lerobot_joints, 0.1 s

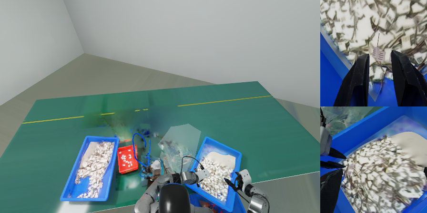R joints 29 -66 -57 1 40 41 71, 205 -366 217, 72 37 -59, 39 -92 -9, 82. L joints -76 -17 -68 38 -60 49 12, 239 -231 64, 27 -60 -75, -94 -33 -8, 19. Camera -49 69 1094, 67 -1 -74, 1 -100 2
{"right_j1.pos": 28.8, "right_j2.pos": -65.7, "right_j3.pos": -56.5, "right_j4.pos": 1.4, "right_j5.pos": 40.3, "right_j6.pos": 40.7, "right_j7.pos": 71.0, "right_grip.pos": 100, "left_j1.pos": -75.7, "left_j2.pos": -16.5, "left_j3.pos": -68.0, "left_j4.pos": 37.9, "left_j5.pos": -60.3, "left_j6.pos": 48.7, "left_j7.pos": 12.3, "left_grip.pos": 23}

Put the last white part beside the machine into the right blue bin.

{"right_j1.pos": 28.8, "right_j2.pos": -65.7, "right_j3.pos": -56.5, "right_j4.pos": 1.4, "right_j5.pos": 40.3, "right_j6.pos": 40.7, "right_j7.pos": 71.0, "right_grip.pos": 100, "left_j1.pos": -73.1, "left_j2.pos": -14.0, "left_j3.pos": -63.3, "left_j4.pos": 27.2, "left_j5.pos": -64.8, "left_j6.pos": 54.3, "left_j7.pos": 23.1, "left_grip.pos": 23}
